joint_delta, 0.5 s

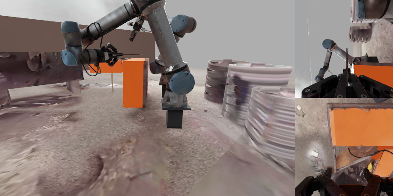R joints 44 -127 111 -94 -70 -42, 371 -384 562, 47 1 -88, 0 100 1, 88. L joints 90 -67 94 -23 -140 94, 342 249 440, -63 -77 4, -2 -3 -100, 6. Camera 128 1172 453, 5 -95 -30, -100 -5 0

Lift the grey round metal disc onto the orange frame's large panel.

L406505510501409516494
